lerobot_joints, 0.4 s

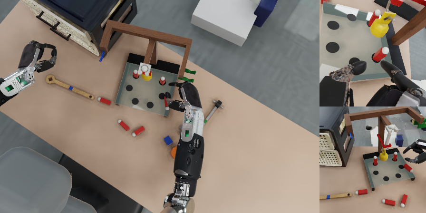R joints -56 -32 15 -64 14 1 30, 519 -156 83, 27 72 -64, 92 0 40, 24, tips 23 26 159, 9 59 150, -2 34 79, -16 33 80, -26 24 71. L joints -37 48 -29 -88 8 33 27, 494 285 95, 80 -16 -58, 56 54 63, 0, tips -24 40 155, -10 48 144, 2 34 81, 17 32 80, 27 23 72. Camera 226 -231 1097, 21 8 -97, 39 -92 1
{"right_j1.pos": -55.6, "right_j2.pos": -32.0, "right_j3.pos": 15.3, "right_j4.pos": -63.6, "right_j5.pos": 14.5, "right_j6.pos": 0.8, "right_j7.pos": 30.3, "right_grip.pos": 23, "right_thumb_x.pos": 23.0, "right_thumb_y.pos": 26.3, "right_thumb_z.pos": 159.3, "right_index_x.pos": 9.1, "right_index_y.pos": 58.6, "right_index_z.pos": 149.6, "right_middle_x.pos": -1.9, "right_middle_y.pos": 33.9, "right_middle_z.pos": 79.2, "right_ring_x.pos": -16.1, "right_ring_y.pos": 33.2, "right_ring_z.pos": 79.7, "right_little_x.pos": -25.7, "right_little_y.pos": 24.4, "right_little_z.pos": 71.3, "left_j1.pos": -36.6, "left_j2.pos": 48.0, "left_j3.pos": -28.6, "left_j4.pos": -87.6, "left_j5.pos": 7.6, "left_j6.pos": 33.3, "left_j7.pos": 27.5, "left_grip.pos": 0, "left_thumb_x.pos": -23.9, "left_thumb_y.pos": 39.7, "left_thumb_z.pos": 154.6, "left_index_x.pos": -10.0, "left_index_y.pos": 47.7, "left_index_z.pos": 144.2, "left_middle_x.pos": 1.5, "left_middle_y.pos": 33.8, "left_middle_z.pos": 80.7, "left_ring_x.pos": 17.0, "left_ring_y.pos": 32.3, "left_ring_z.pos": 80.3, "left_little_x.pos": 26.5, "left_little_y.pos": 23.4, "left_little_z.pos": 71.8}

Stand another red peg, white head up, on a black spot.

{"right_j1.pos": -55.9, "right_j2.pos": -36.6, "right_j3.pos": 21.5, "right_j4.pos": -65.8, "right_j5.pos": 25.2, "right_j6.pos": -15.3, "right_j7.pos": 25.7, "right_grip.pos": 30, "right_thumb_x.pos": 23.0, "right_thumb_y.pos": 26.7, "right_thumb_z.pos": 159.1, "right_index_x.pos": 9.1, "right_index_y.pos": 58.0, "right_index_z.pos": 149.5, "right_middle_x.pos": -1.9, "right_middle_y.pos": 33.9, "right_middle_z.pos": 79.2, "right_ring_x.pos": -16.1, "right_ring_y.pos": 33.2, "right_ring_z.pos": 79.7, "right_little_x.pos": -25.7, "right_little_y.pos": 24.4, "right_little_z.pos": 71.3, "left_j1.pos": -36.6, "left_j2.pos": 48.0, "left_j3.pos": -28.6, "left_j4.pos": -87.6, "left_j5.pos": 7.6, "left_j6.pos": 33.3, "left_j7.pos": 27.5, "left_grip.pos": 0, "left_thumb_x.pos": -23.9, "left_thumb_y.pos": 39.4, "left_thumb_z.pos": 154.8, "left_index_x.pos": -10.0, "left_index_y.pos": 47.6, "left_index_z.pos": 144.1, "left_middle_x.pos": 1.5, "left_middle_y.pos": 33.8, "left_middle_z.pos": 80.7, "left_ring_x.pos": 17.0, "left_ring_y.pos": 32.3, "left_ring_z.pos": 80.3, "left_little_x.pos": 26.5, "left_little_y.pos": 23.4, "left_little_z.pos": 71.8}
